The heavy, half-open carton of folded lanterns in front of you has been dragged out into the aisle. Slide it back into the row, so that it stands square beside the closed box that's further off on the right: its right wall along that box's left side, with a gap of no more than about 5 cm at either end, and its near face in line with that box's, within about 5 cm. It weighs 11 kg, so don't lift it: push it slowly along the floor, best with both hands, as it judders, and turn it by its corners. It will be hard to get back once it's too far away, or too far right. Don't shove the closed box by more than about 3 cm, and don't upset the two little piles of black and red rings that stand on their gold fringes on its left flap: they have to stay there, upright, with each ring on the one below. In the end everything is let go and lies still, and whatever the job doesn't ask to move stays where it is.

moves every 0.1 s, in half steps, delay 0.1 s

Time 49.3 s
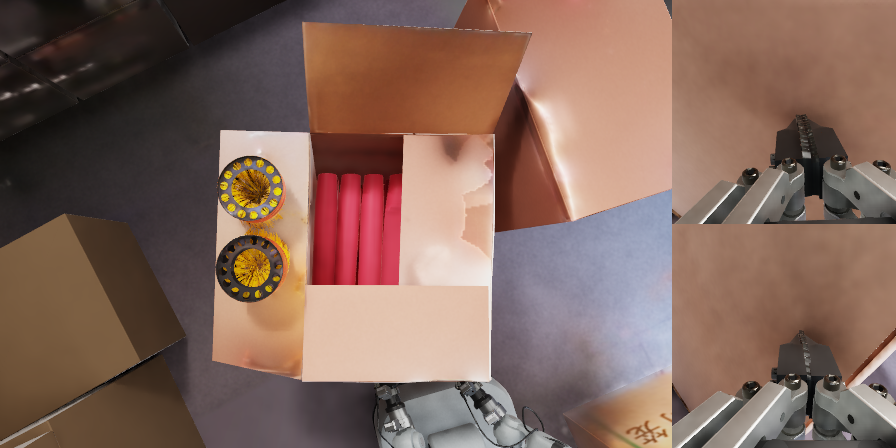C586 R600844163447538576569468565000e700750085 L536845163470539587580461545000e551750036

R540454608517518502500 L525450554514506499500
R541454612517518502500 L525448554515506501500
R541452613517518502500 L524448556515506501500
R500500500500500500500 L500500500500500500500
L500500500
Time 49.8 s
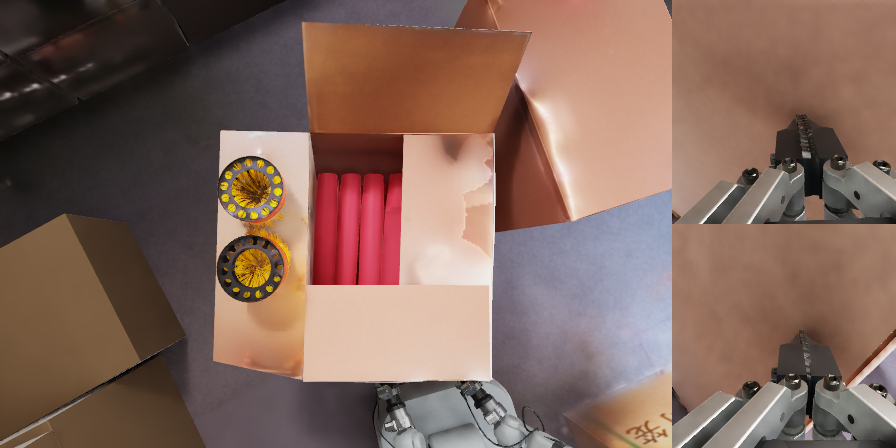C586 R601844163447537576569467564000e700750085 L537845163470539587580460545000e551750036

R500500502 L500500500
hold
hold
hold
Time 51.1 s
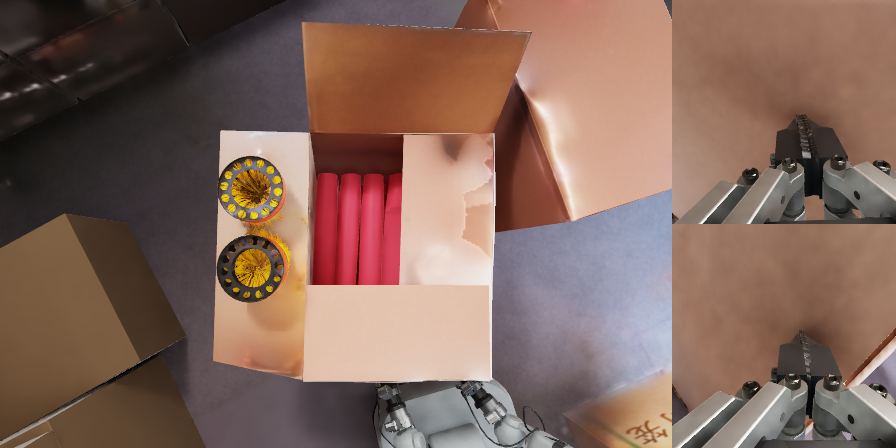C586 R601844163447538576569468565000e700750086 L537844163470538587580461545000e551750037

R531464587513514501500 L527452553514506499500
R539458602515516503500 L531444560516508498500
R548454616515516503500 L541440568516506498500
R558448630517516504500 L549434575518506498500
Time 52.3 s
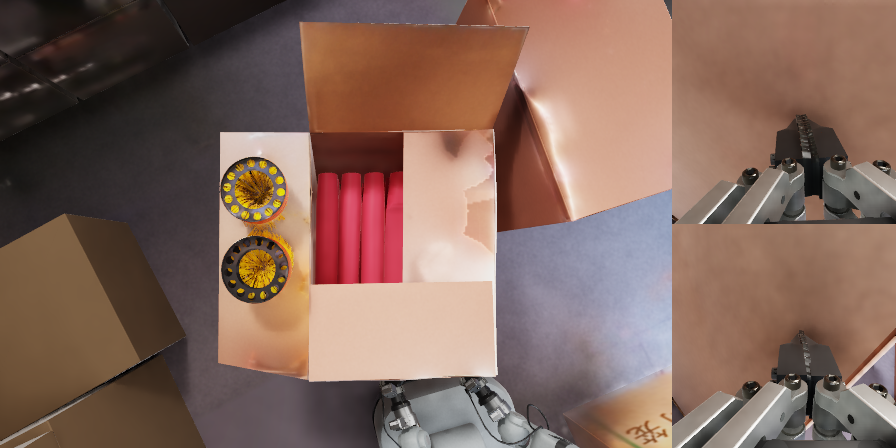C586 R605844166448537577570466563000e702749086 L541844164470538587579459545000e553750037

R500500500499498502500 L497496503
R500504500497494503500 L501496506501498504500
R501502506498494500500 L504492509
R504500509 L507492513
R510494526502502500500 L511484522504500499500
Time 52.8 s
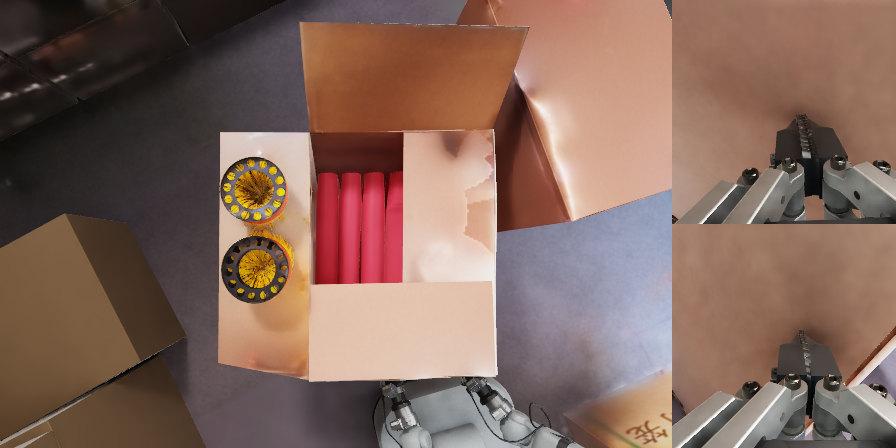C586 R605843166445537575569469566000e703748087 L540844164468538587580461546000e554751038

R515486544504506501500 L516474531508502498500
R520480559508508500500 L518468539510504498500e487506513
R526474574510510500500 L522460548512504499500e485506516
R531466587513512501500 L526452556513506501500
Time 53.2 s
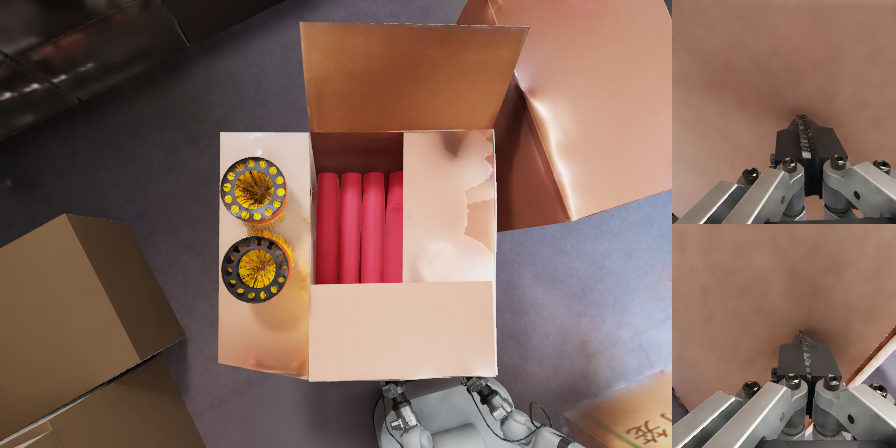C586 R605843166445537575569469566000e703748087 L540844164467538586579460547000e553751038

R537460602515514501500 L529444563516508498500
R546454616515514501500 L538438571516508498500
R558450630517514502500 L547434577518506500500
R553448629517514502500 L543432578518504500500
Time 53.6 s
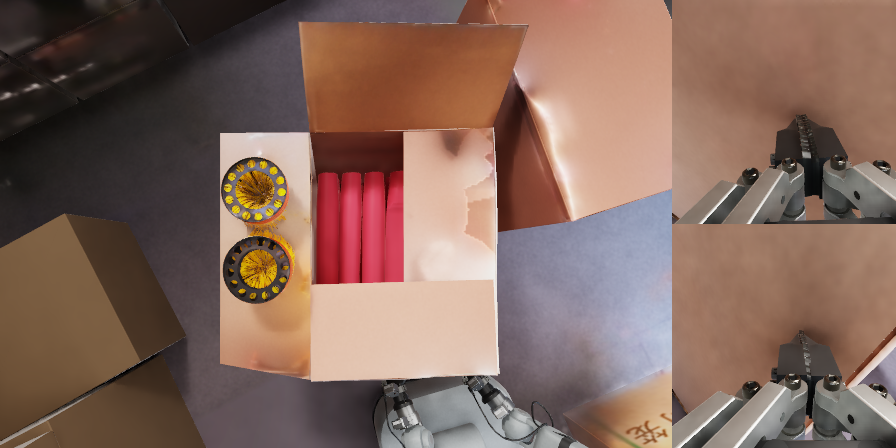C586 R609843170446537576569467565000e704748088 L544843166469538587579460546000e553751038

R538450618515512503500 L529434571519502502500
R500500500500500500500 L500500500500500500500
R500500500500500500500 L500500500500500500500
R501498512 L495496503
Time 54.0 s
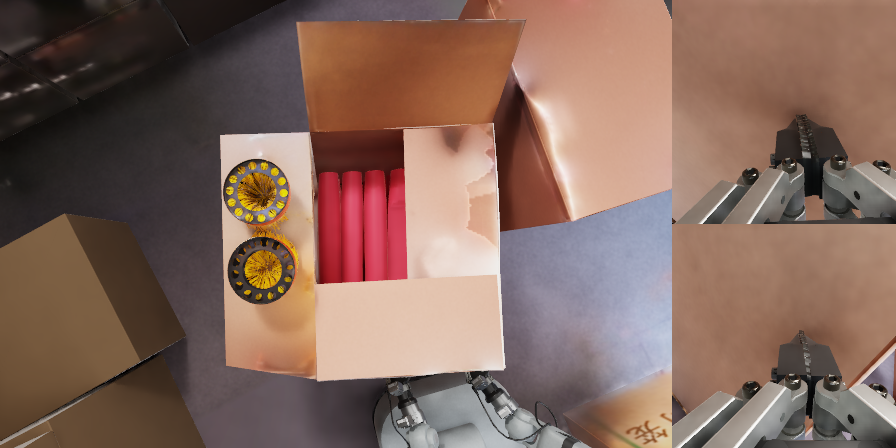C586 R610842170446536577570467564000e706747088 L545843167468538587579460546000e554751039

L494496501
R501504496 L495496503
R501504496 L497496503
R501504496 L497498503
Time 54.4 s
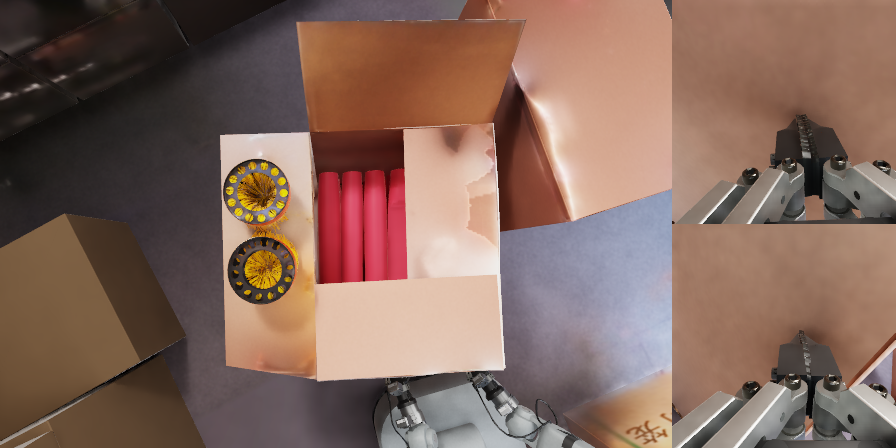C586 R610842170446536576569467565000e706747089 L545843167468537587579459546000e555752039

R499502496 L497498503
R499502496 L497498503
R499502496 L497498503
L497498503
L497498503
L497498503
R503510497498494499500 L505504503500496500500
R505518497495488497500 L513510503498494500500
R510510508498492499500 L514504509
R508498515 L515500513
R506490527502504501500 L518492523501504498500
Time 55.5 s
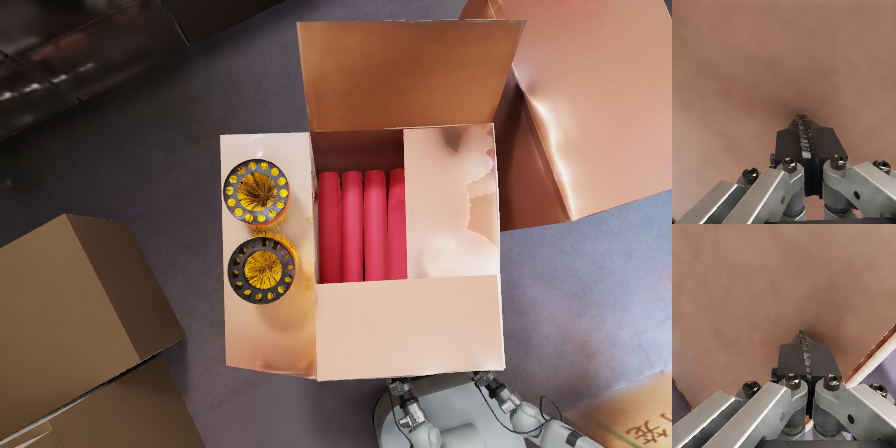C586 R611845170442538572565469569000e708746091 L545843167464537586577460549000e556752040

R512482542506506501500 L522484530506504499500e487506513
R515476554508508500500 L524476540508506498500e486508518
R519468570511510502500 L528468547508508498500
R524462583513512503500 L531460554510508498500
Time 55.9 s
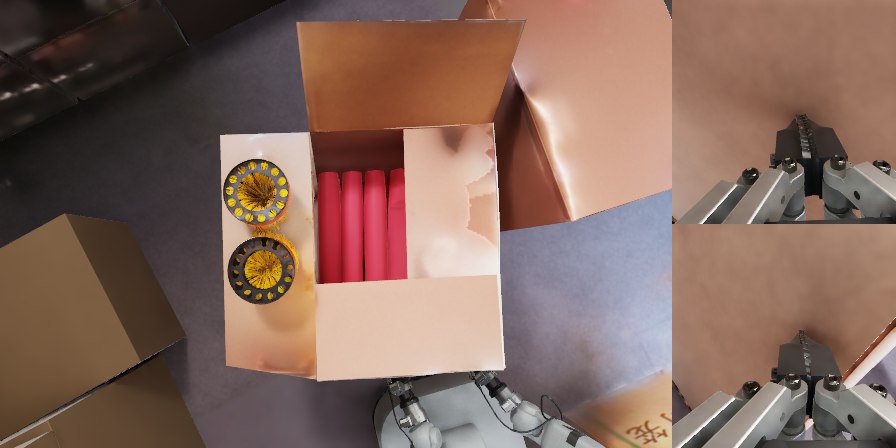C586 R611845171442538572565468569000e708746092 L545843167464537586577460550000e555752041

R529454598515514503500 L534452564514508499500
R540450614517514502500 L543446570516506498500
R549444628517514504500 L553442578516506498500
R500500500500500500500 L500500500500500500500
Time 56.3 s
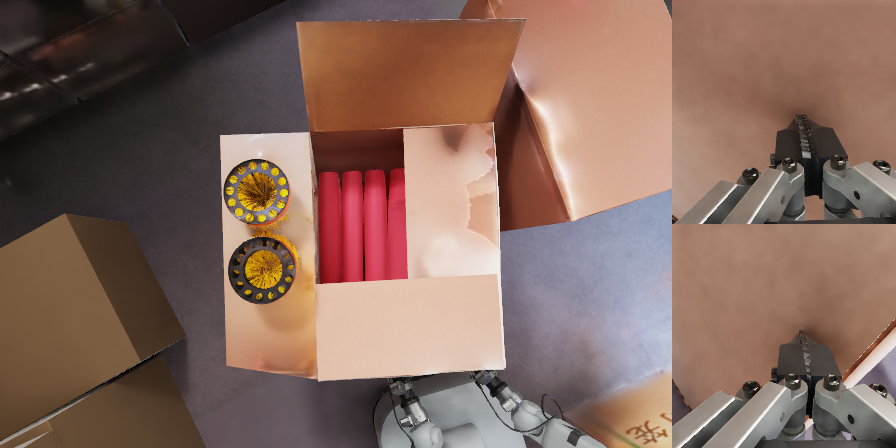C586 R612844171441538571564469570000e709746092 L545842167463537585576460551000e555752040

R500500500500500500500 L500500500
R499498504 L516496508
R499498504 L516504496
R501498504 L516506496
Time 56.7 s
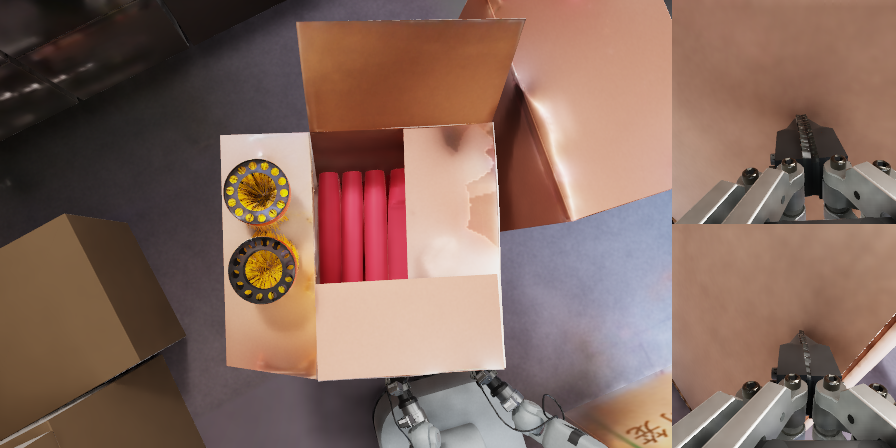C586 R612844171442538572565468570000e709746092 L543842167462537585576460551000e554752040

R501498504 L516506496
R499498504 L516506496
R497498505502502501500 L521516495498506499500
R493498504502504501500 L525528494495512497500
R496496509 L518520500496510499500
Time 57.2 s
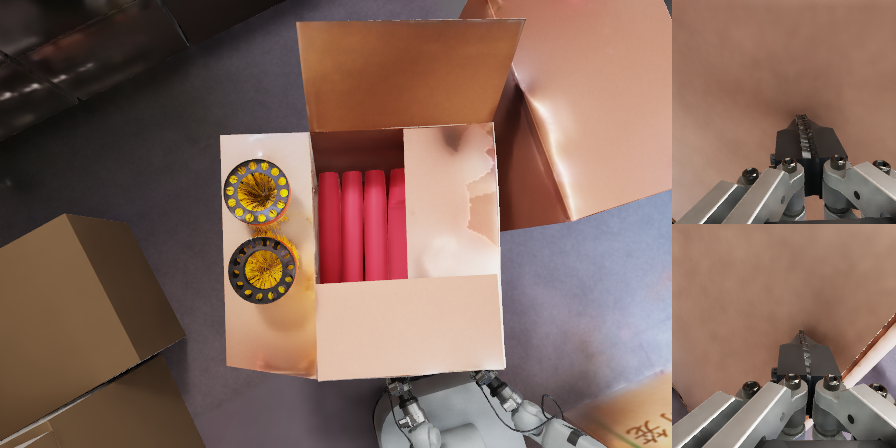C586 R612844171442537572565468569000e708746092 L545843167465537586577460549000e554752040

R497494513 L501502506
R505486530502504501500 L507492513502502500500
R511480545506506501500 L509484520504502499500
R516474560509508502500 L513478528506502499500
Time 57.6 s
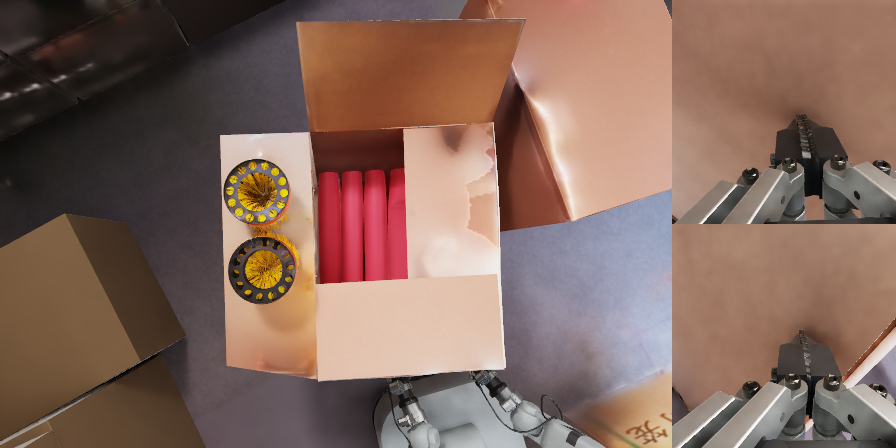C586 R611844171442538572566469569000e708746092 L546844167467538586578460548000e553752041

R522468573511510502500 L515470536508504498500
R527462586513514501500 L517462543510504500500
R532456601515516503500 L520456551512506499500
R534452607517516502500 L521452555514506499500
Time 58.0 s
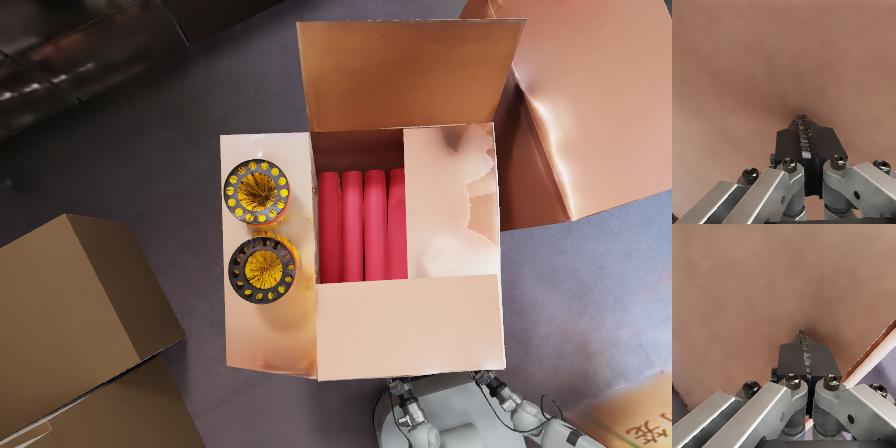C586 R611844171442538572565468569000e708746092 L546844167467539586578460548000e553752040

R537450612517516502500 L522450558514506499500
R543448619517516502500 L527448561516504498500
R547446629517516504500 L532444564516504498500
R500500500500500500500 L500500500500500500500
R500500500 L500500500
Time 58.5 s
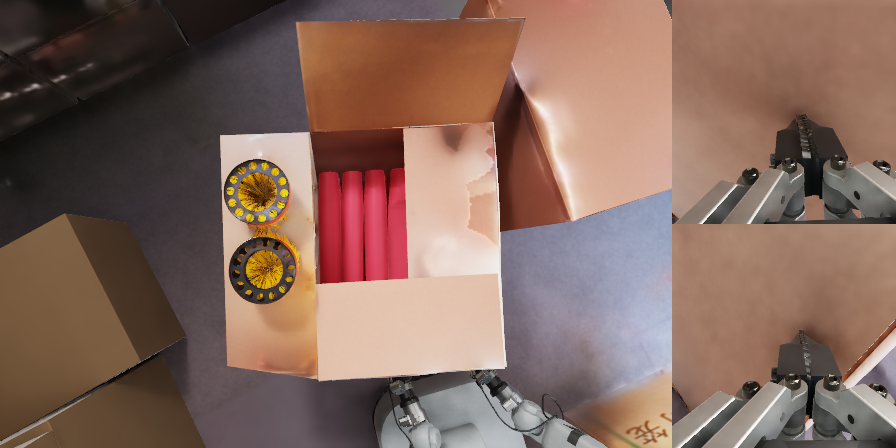C586 R612844171442538572564468569000e708746092 L546844166467539586578460549000e553752040

R497498503 L499492513
R497498503 L498494509
R499498504
R497498505
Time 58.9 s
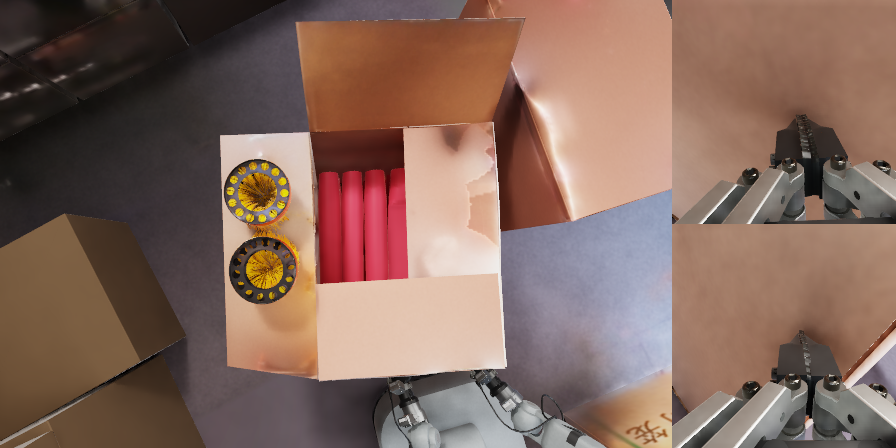C586 R612844171443538573565467568000e708746092 L546843167467539586578460548000e552752040

R497498505
R497496503 L494504499502500501500
R494496501499500504500 L489508498
R496494507 L490504502
R499494513 L494498508
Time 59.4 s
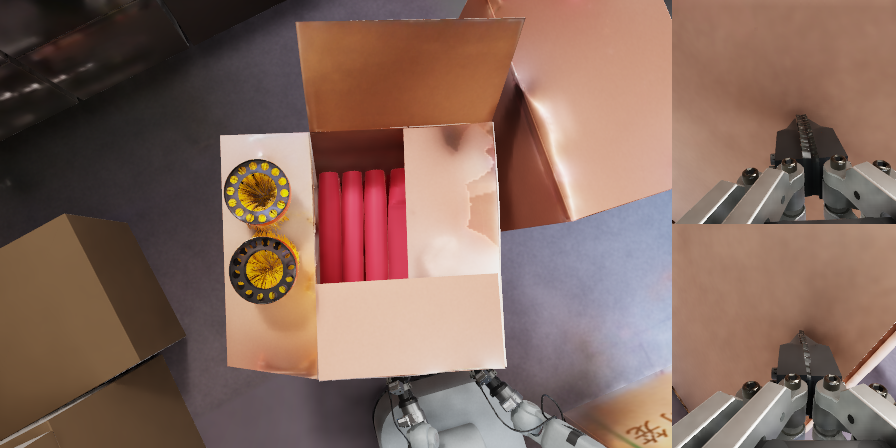C586 R611844171442537572566469569000e708746092 L546843167467537587578459547000e552752041

R506490527504502499500 L495490515502500500500
R513482544506506499500 L500484525506500501500
R518476557508508500500 L502476533508502500500
R523470573511510502500 L503468540508502500500
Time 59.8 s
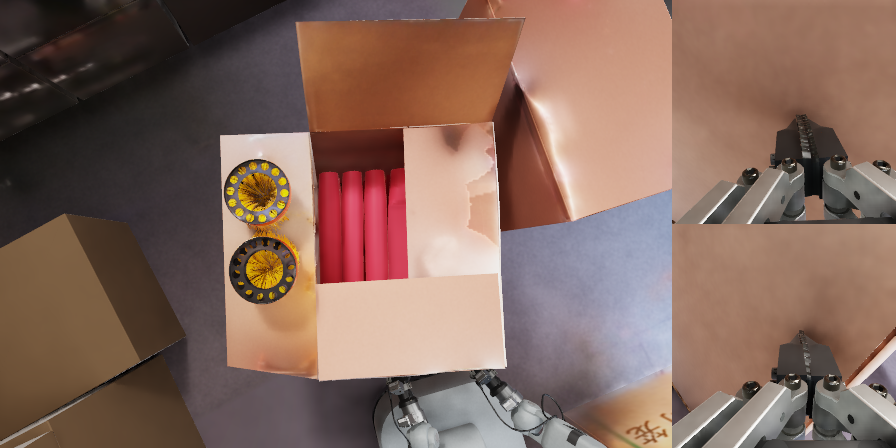C586 R611844171442538572565469569000e708746092 L546843167467537587578459547000e552752041

R529464586513512501500 L507462548510502500500
R534458599515516501500 L509454555512504499500
R536456607515516503500 L510450557515504501500
R540452614515518503500 L512448561515504501500
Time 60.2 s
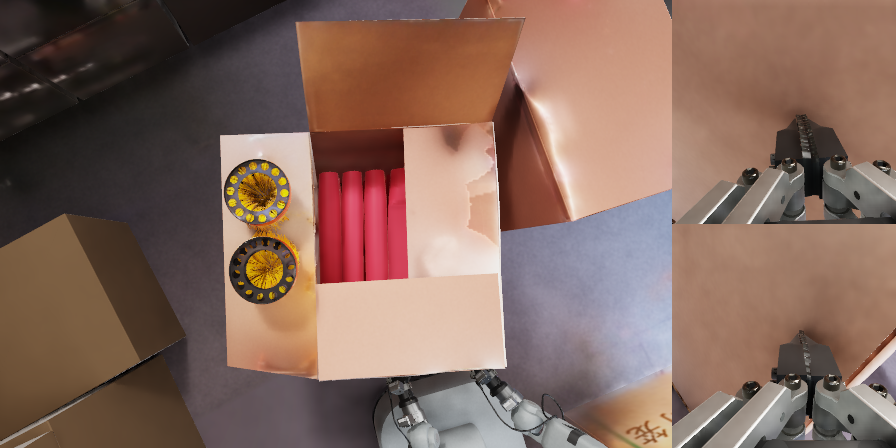C586 R611844171441538572565468569000e708746092 L546843167467538587578459547000e552752041

R545450619517518502500 L518446566515502501500
R549448628517516502500 L523444569516502500500
R550446630517516504500 L521440571516502500500
R500500500500500500500 L500500500500500500500
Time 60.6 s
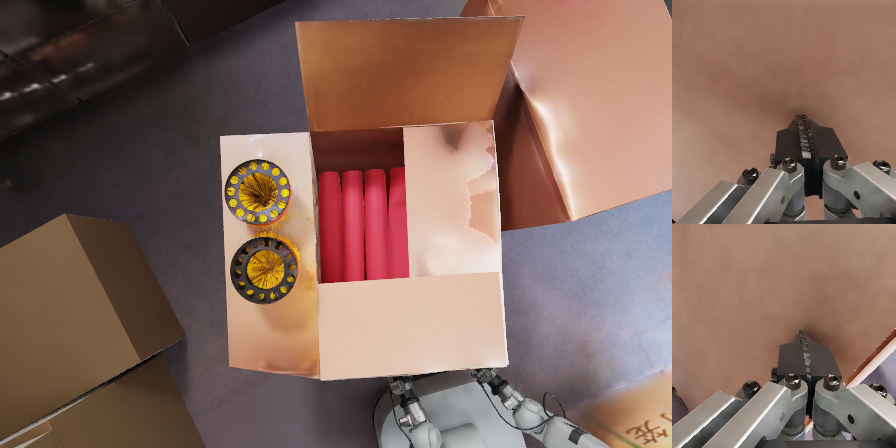C586 R613844173441538572564468569000e709746093 L547843168466538586578459548000e553752041

L500500500500500500500
R497498503 L492498500
R497498503 L492498500
R497498503 L494498499
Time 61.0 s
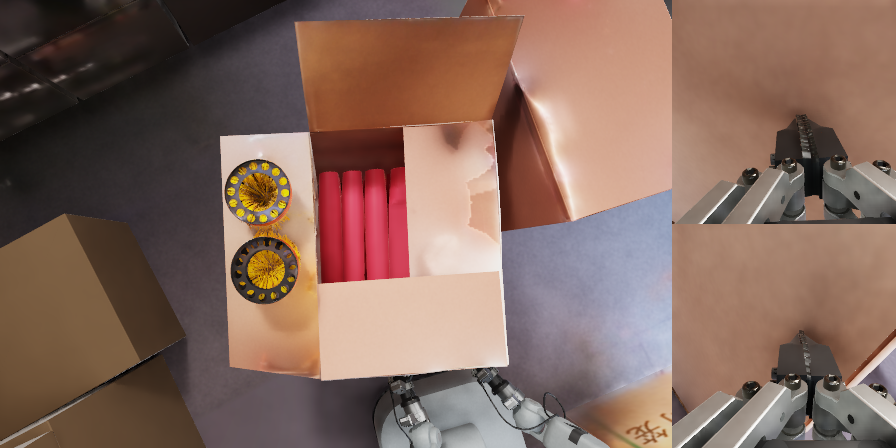C586 R613844173442537572565467569000e709746093 L547843168467537587578459547000e553752041

R497498503 L494498499
R497498503 L494498499
L489504498499498502500
R499500502499500502500 L487510499497496503500
R499498506 L493506504
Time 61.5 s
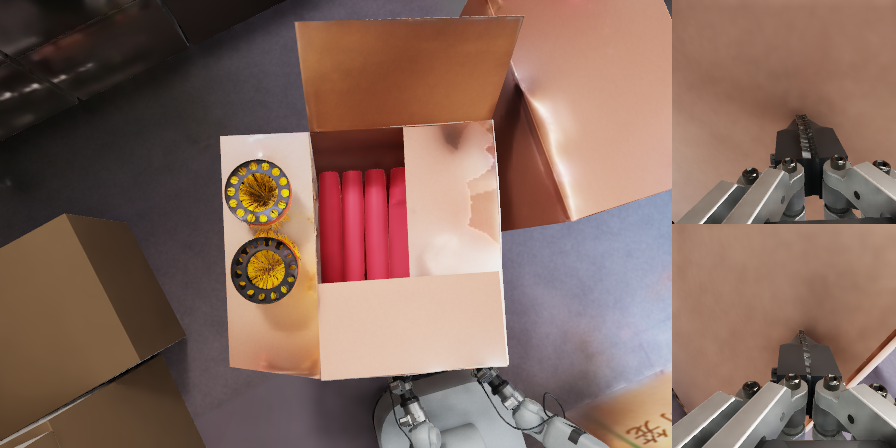C586 R613844173442537572565468569000e709746093 L546843168466537586578460548000e553752041

R503496512 L502498508
R509488529502502501500 L506490517502502500500
R515482544506506501500 L510482524506502499500
R520476557508508500500 L512474532508504500500
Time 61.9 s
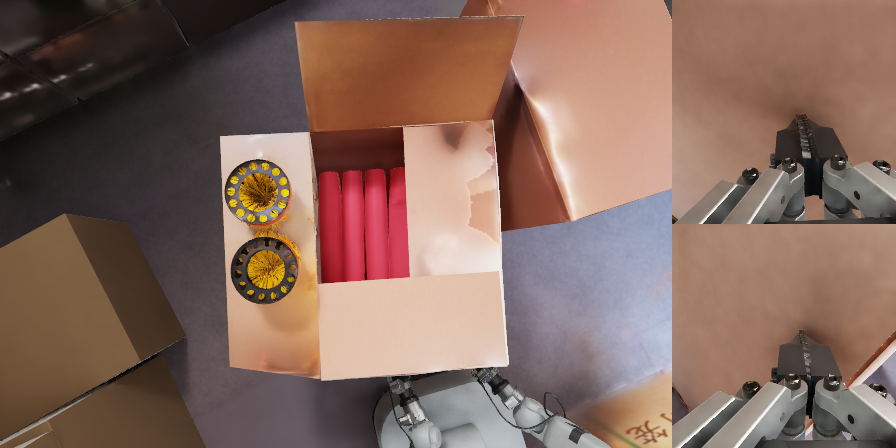C586 R613844173441538571564468570000e709746093 L545843168465538586577460549000e553752041

R523470573511510502500 L514468540510504500500
R529464586513512501500 L515460548512504499500
R534456599515516503500 L517452555514504499500
R538454606515516503500 L520450559514504499500
R541450612515516503500 L521446561515506501500
R545448619517516502500 L526444566516506500500
R549446626517516504500 L529442569516504500500
R546444625517516504500 L524440568516502500500
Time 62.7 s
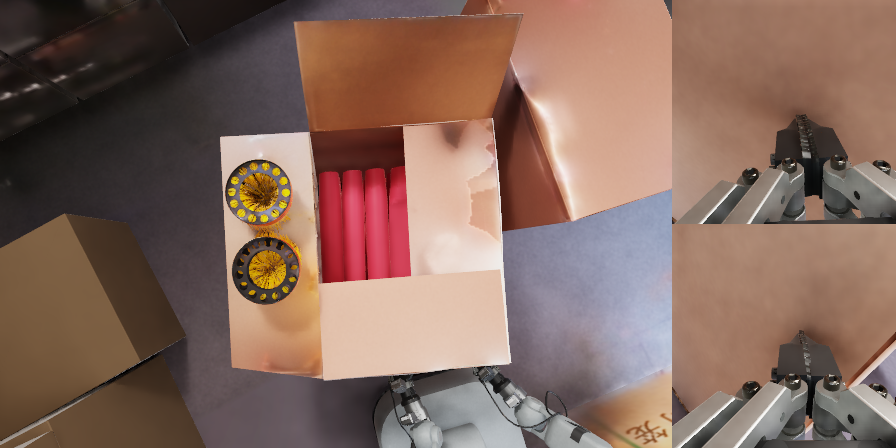C586 R615844175442538572564466569000e710745093 L547843169466538586577459548000e553753042

R500500500500500500500 L500500500500500500500
R500500500500500500500 L500500500500500500500
R497496503 L494498501
R497498503 L494498499
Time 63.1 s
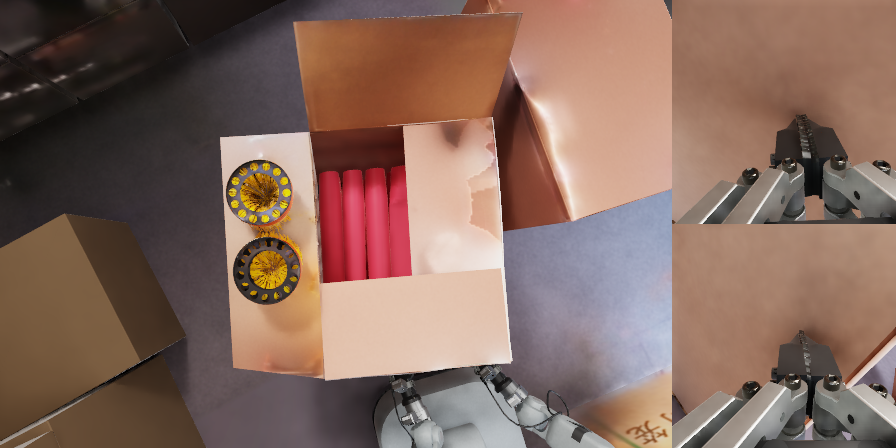C586 R615844175442537572564466569000e710745094 L547843169466538586577459549000e554753042

R499498502 L494498501
R499498502 L494498501
R497498503 L496498501
R470498493 L467500491500502500500
R443498485 L439500484500506500500
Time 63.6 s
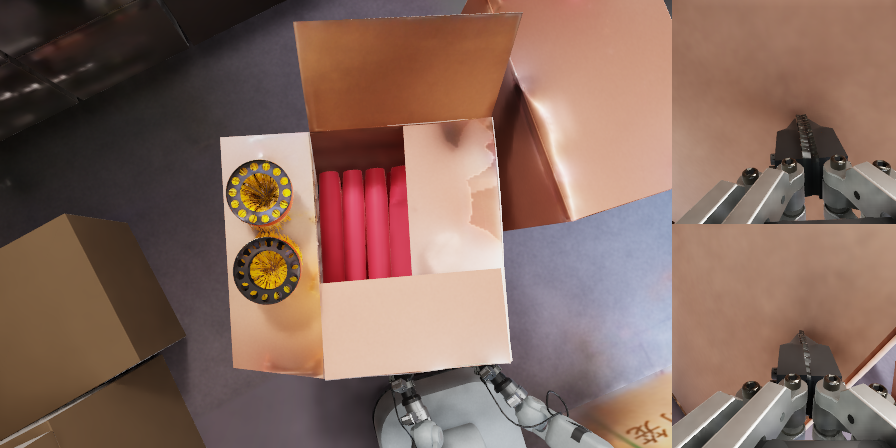C586 R615844175442537573565466568000e710745093 L546842169467537587578458547000e553753042

R500500500 L500500500500500500500
R500500500500500500500 L500500500500500500500
R529514508502502491500 L507500502
R511508502 L483502496
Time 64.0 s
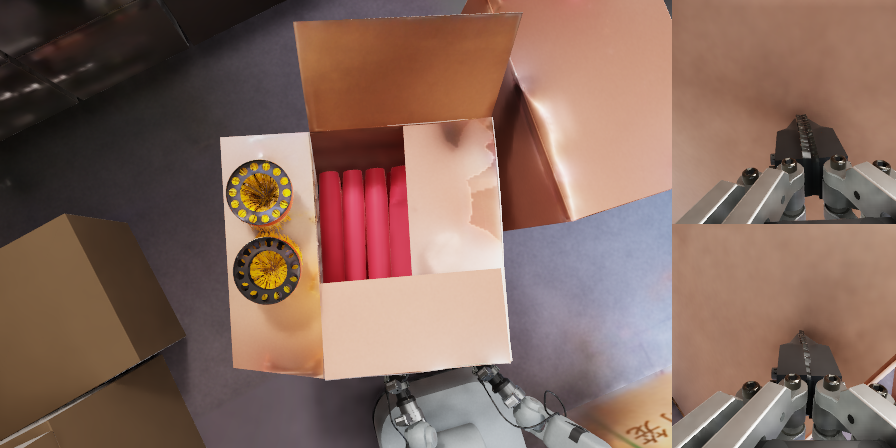C586 R613844175443537573564465568000e709746093 L540842168467536587578459547000e550752041

R513504503 L506504499
R511504502 L510506498
R507502502 L510506498
R507502502 L510506498
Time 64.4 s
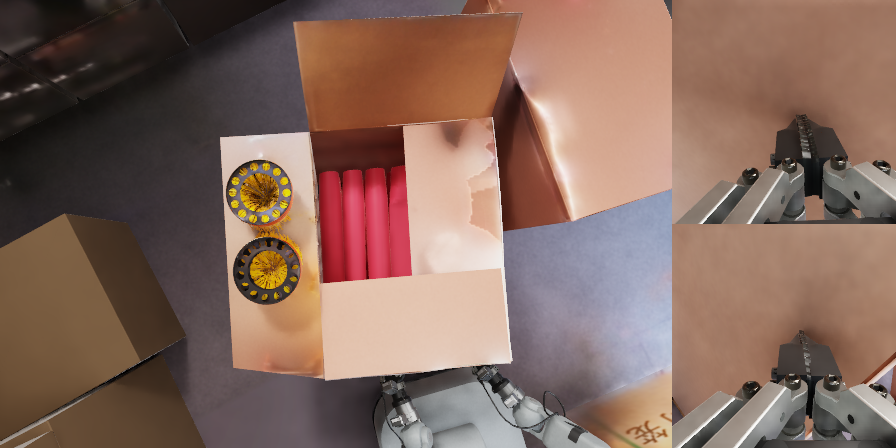C586 R614844175443537573564465568000e709746093 L540841168467536587578459547000e549752041

R506502501 L507504496
R504502501 L503504497
R504502501 L501502498
R504502501
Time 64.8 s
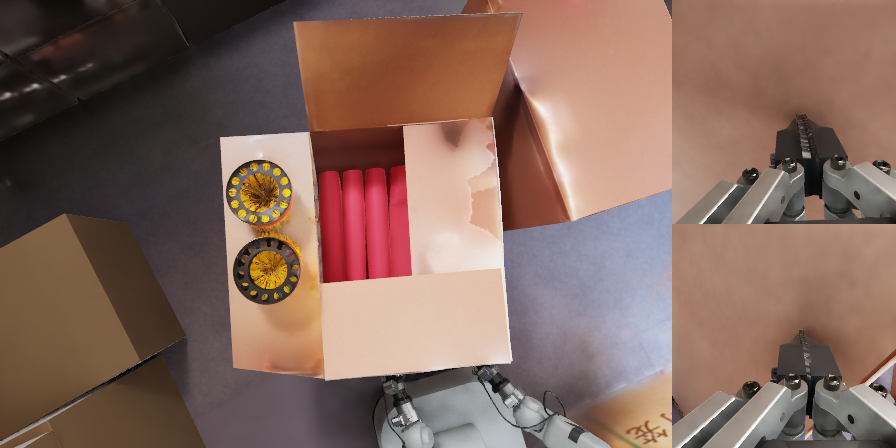C586 R614844175443537573564465568000e709746093 L541842168467536587578459547000e549752041

R504502501
R504502501
R504500501
hold
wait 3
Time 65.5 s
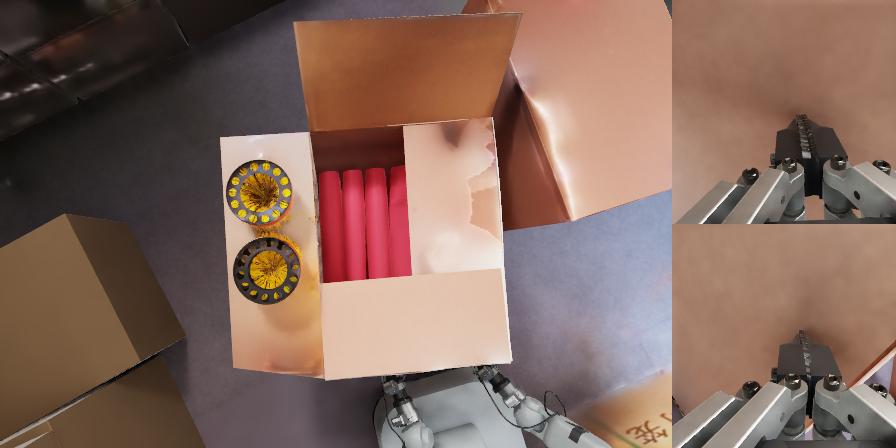C586 R615844175443537573564465568000e708746093 L541842168467537587578459547000e547751040

R470500493 L475502491500504500500
R441500483498502500500 L449504483498508500500
R438500482 L447504484499506502500
R430492484 L447500494500504502500
R427498487499498502500 L444504497500508500500e480492494
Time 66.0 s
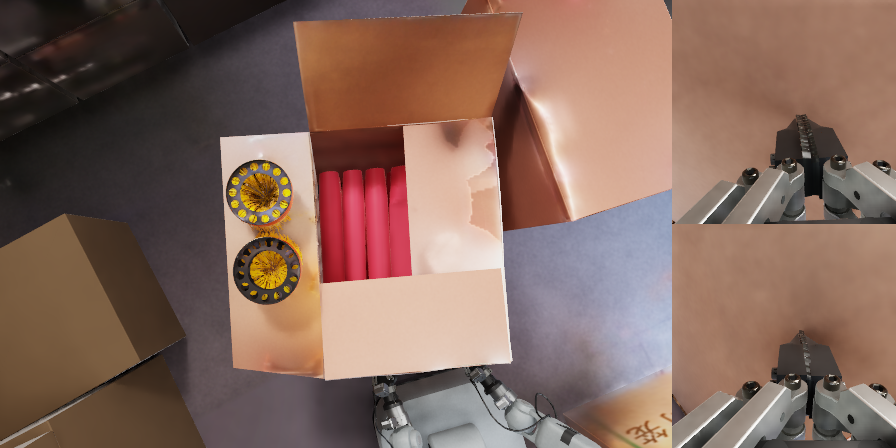C586 R607845174445539574565464567000e704749092 L534843166472537589580458543000e542749039

R433494487 L443504495499506502500e490494494
R435496487499498504500 L438504492499502502500
R427500489 L439506494499506502500
R433496485499498504500 L445504495499504502500
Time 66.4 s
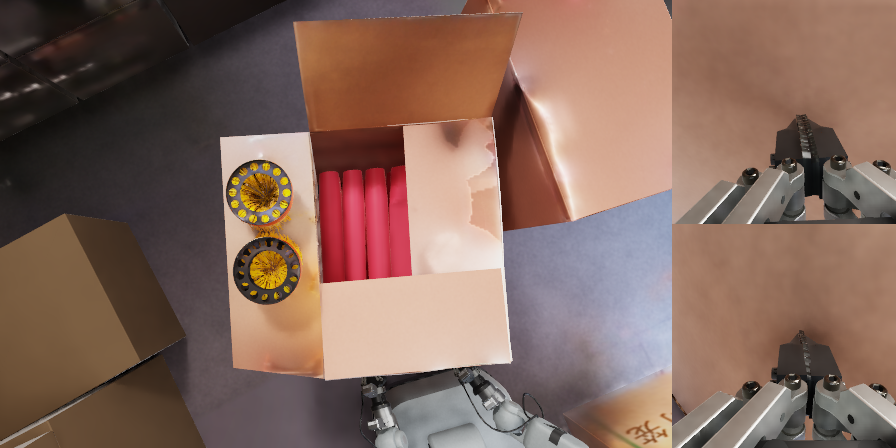C586 R595845173445538574566466567000e697752091 L523844165476538589582459539000e539748038

R437496486 L444502497499506502500
R429502486499500502500 L442502497500508500500e480496503
R433494485 L442502497e492498502
R435496487 L442502497499504502500
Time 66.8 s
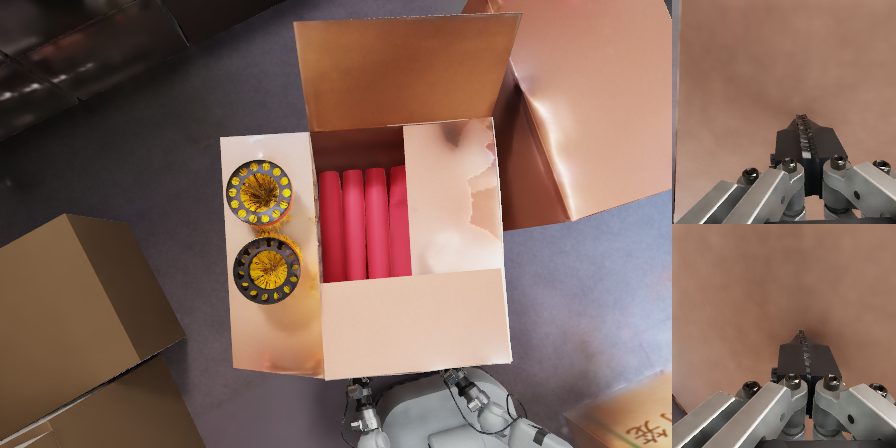C586 R585845172445538575568467566000e689755091 L514844164480538590584459536000e534747038

R429502488498500500500 L440504498499508502500
R433494487 L440500498
R464494494e489506523 L470500505
R489500505e505504532 L495500512
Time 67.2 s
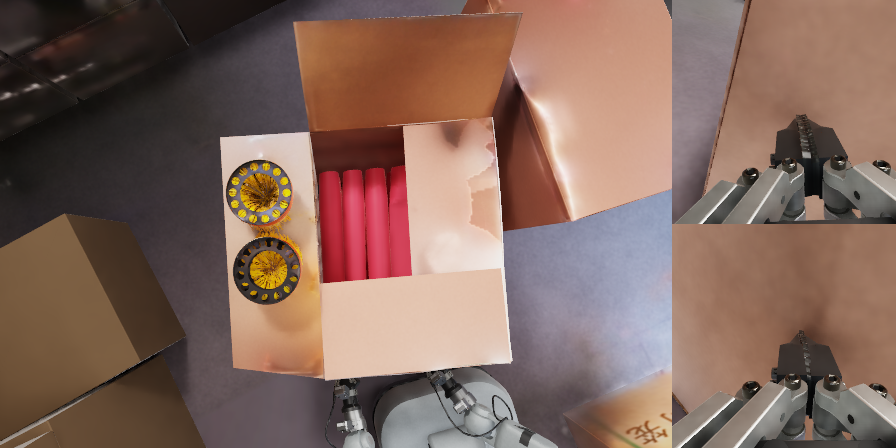C586 R576846171447539575569468565000e683758091 L505845164483539590585460534000e530746040

R485492506 L494494516
R486490510 L493492514e509504502
R484478527503500503500 L490476525504500501500e509506504
R484466543508502506500 L480462536511498502500
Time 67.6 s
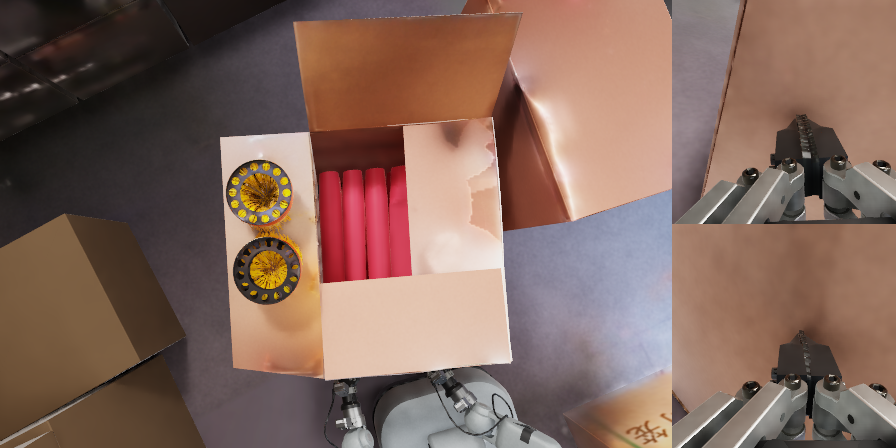C586 R576846171446539575568468566000e684758094 L505845166483539590586460533000e530747040

R483454558510504508500 L476450547513498503500
R483444574512506507500e495504538 L469436561517498504500
R482442578513506509500e494504543 L468432565517498504500
R480438581513506509500 L465428568518498506500
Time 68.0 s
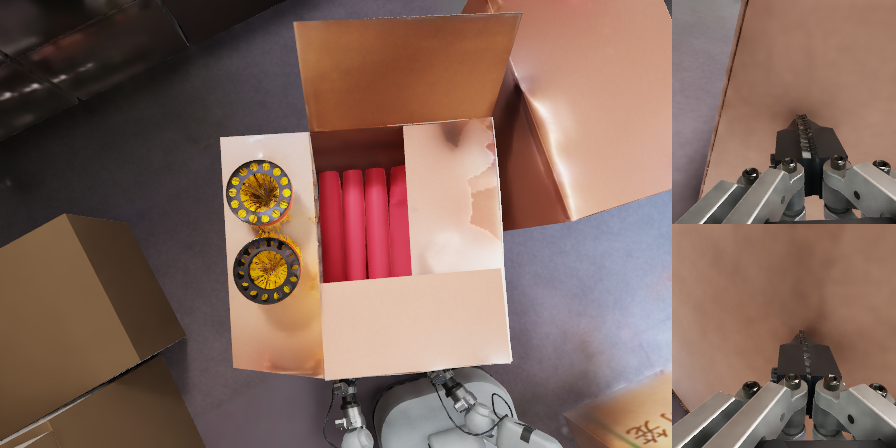C586 R576846171446539574568468566000e685758095 L505844166483539591585459533000e531747040

R477436584513508509500 L462426573518498506500
R475436586513508511500 L458424576518498506500
R500500500500500500500 L500500500500500500500
R500500500
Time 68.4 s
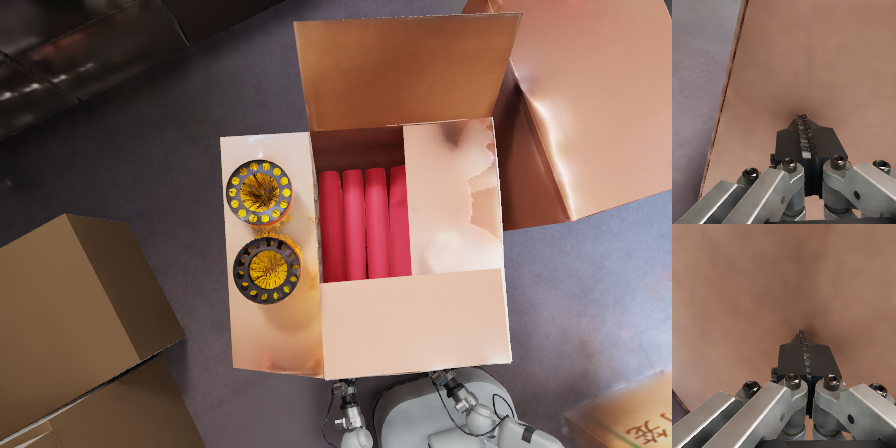C586 R579848169448542574568467566000e685757096 L504844166484539591585459533000e531747040

R488486509 L502496500
R497500486 L502496500
R503504479
R502504481
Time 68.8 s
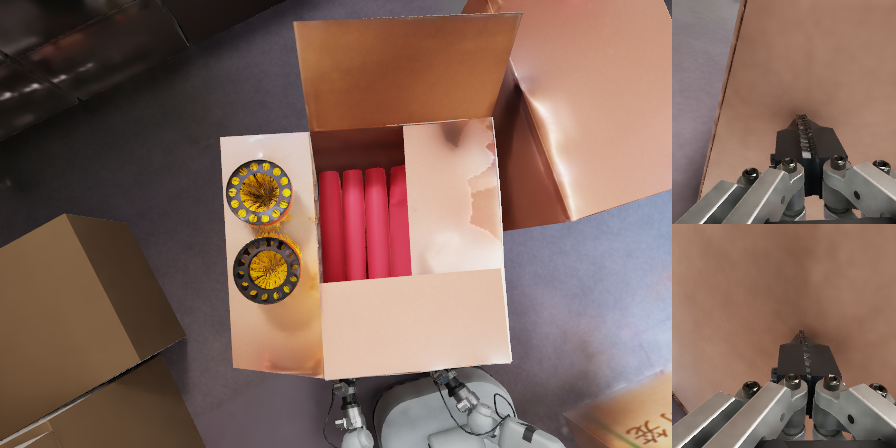C586 R580847171448540575569467565000e686757096 L505844166483539591585459533000e531747040

R494500485
R487496489
R487496489
R480486486501496504500 L493498498
R473478484501496506500 L488496495501500504500
